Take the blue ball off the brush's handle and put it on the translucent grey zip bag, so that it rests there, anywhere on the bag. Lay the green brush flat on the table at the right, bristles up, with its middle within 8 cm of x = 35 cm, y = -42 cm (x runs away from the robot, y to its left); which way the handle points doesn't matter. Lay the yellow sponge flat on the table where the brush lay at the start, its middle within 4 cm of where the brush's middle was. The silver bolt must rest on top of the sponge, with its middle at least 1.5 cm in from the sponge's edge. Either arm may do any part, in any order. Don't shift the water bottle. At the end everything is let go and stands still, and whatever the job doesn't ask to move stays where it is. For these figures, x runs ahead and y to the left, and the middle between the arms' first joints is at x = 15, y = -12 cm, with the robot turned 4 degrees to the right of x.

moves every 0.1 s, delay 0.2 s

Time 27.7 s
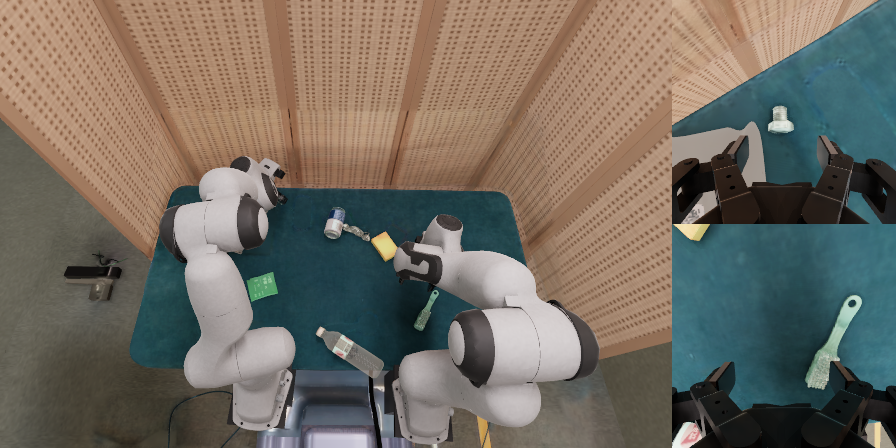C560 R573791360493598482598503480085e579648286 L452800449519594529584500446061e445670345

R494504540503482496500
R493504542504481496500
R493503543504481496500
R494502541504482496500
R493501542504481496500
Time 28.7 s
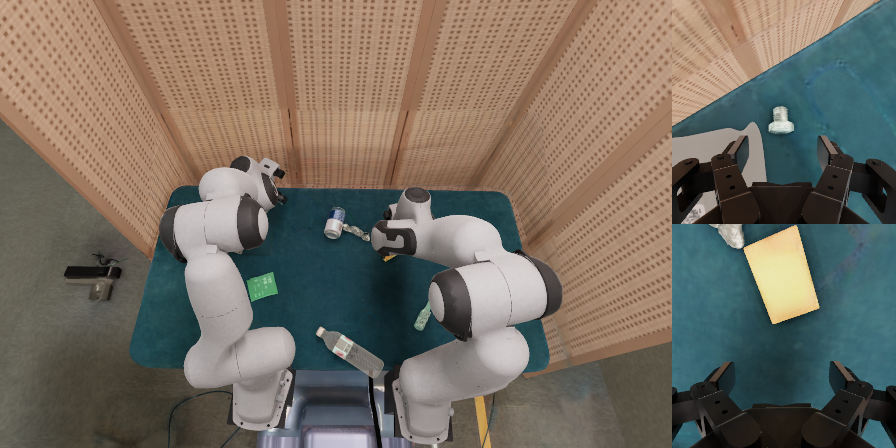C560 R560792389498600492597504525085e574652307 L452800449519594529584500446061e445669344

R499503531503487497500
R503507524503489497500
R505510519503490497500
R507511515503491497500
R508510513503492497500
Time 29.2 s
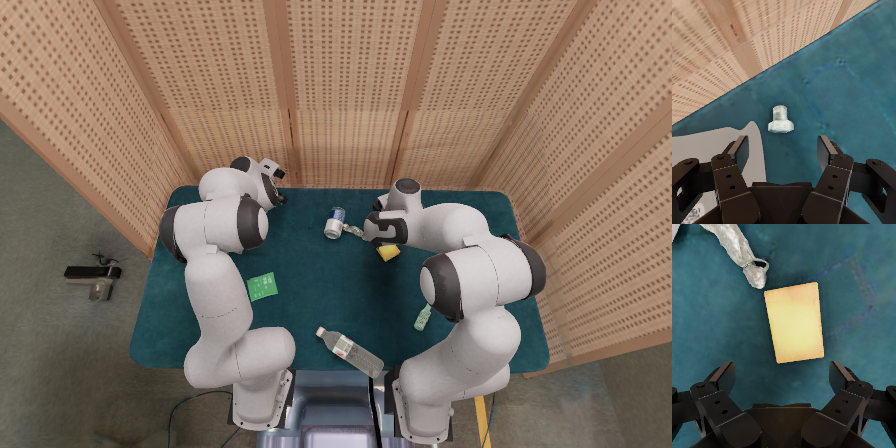C560 R555795399498600496592503540085e572655315 L452800449519594529584500446061e445669344

R509507512502493497500
R509505511502493497500
R509504511502494497500
R509504512503494497500
R509503511503494497500
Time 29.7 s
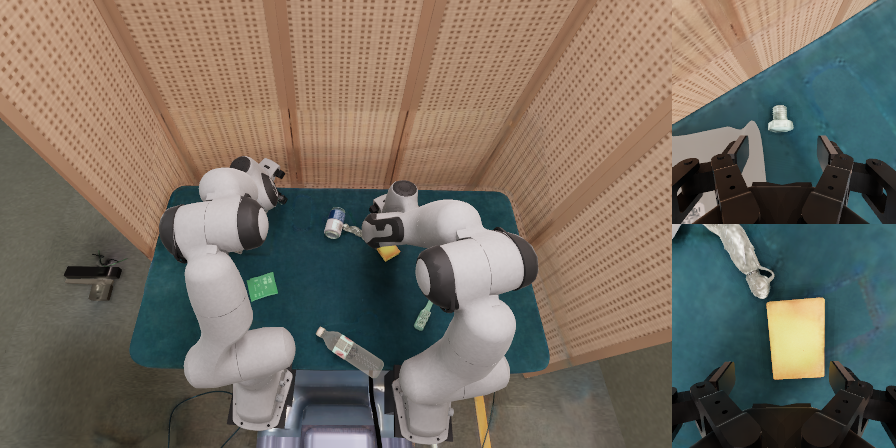C560 R554800401498600498588503547085e571657320 L452800449519594529584500446061e445669344

R510501509502496497500
R511499507501497497500
R512497507501498497500
R512496507501498497500
R512495506501499497500
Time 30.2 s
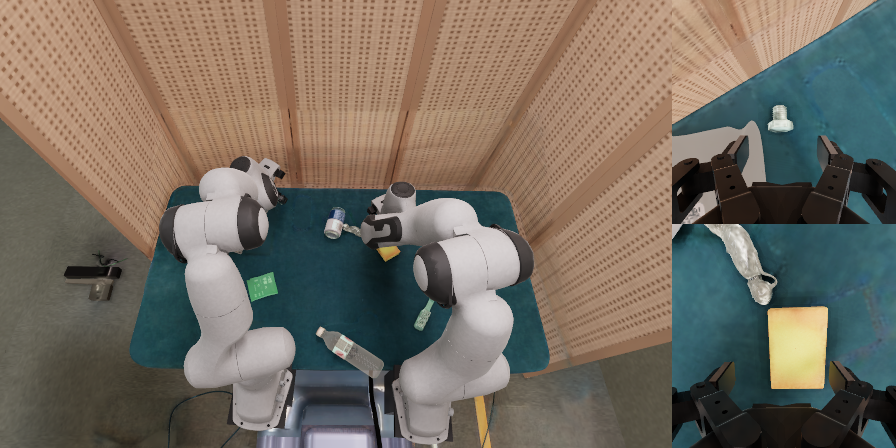C560 R553802403498600499586503550085e571659322 L452800449519594529584500446061e445669344

R512495505501499497500
R511496504
R508497502
R503498500
R500498498
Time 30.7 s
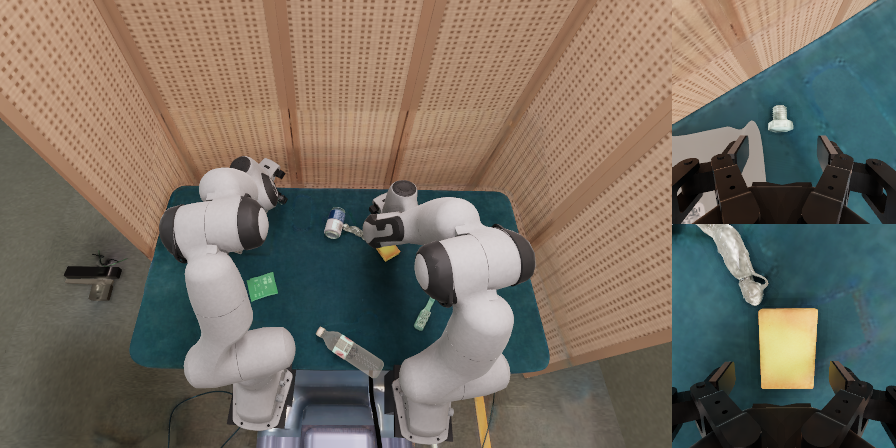C560 R557801405500600500585500552085e572659322 L452800449519594529584500446061e445669344

R498498498
R498498498
R500498498
R501498499
R501498499
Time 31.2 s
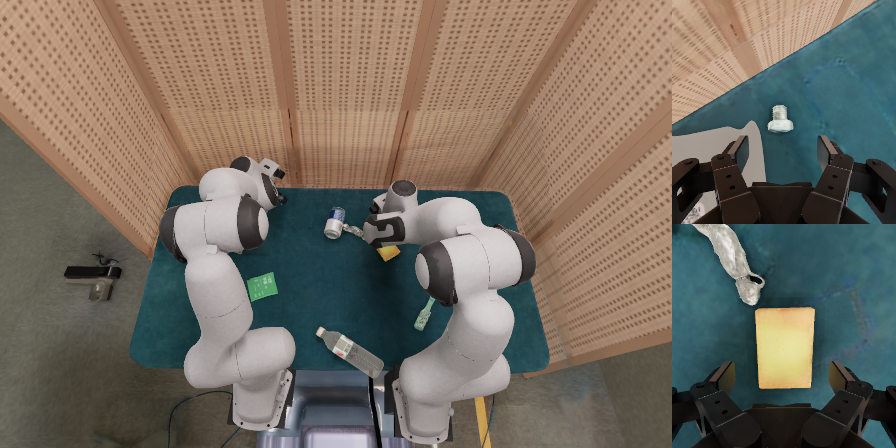C560 R556801404500600500586500551085e572659322 L452800449519594529584500446061e445669344

R501498499
R501498499
R501498499
R501498499
R501513500 L502513505500499500500
R502528501 L504527510500497500500
R502530501 L504529511
R502538503 L504535515501496500500
R502542504 L504536520501495500500
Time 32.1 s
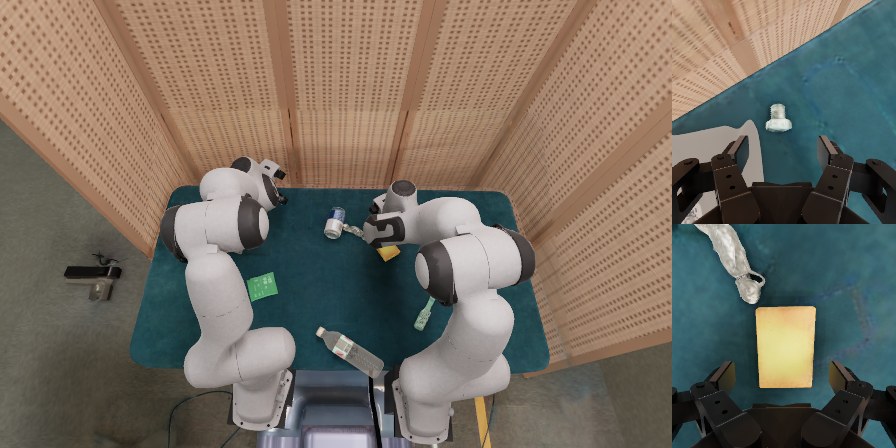C560 R556803404500600499586500551085e572660324 L453803448519594528584499446061e445671346

R502538506 L503532522502496500500
R502533507 L502527521502497500500
R502524508 L501518519502497500500
R502516509 L500512516502497500500
R502511509 L499507514502497500500
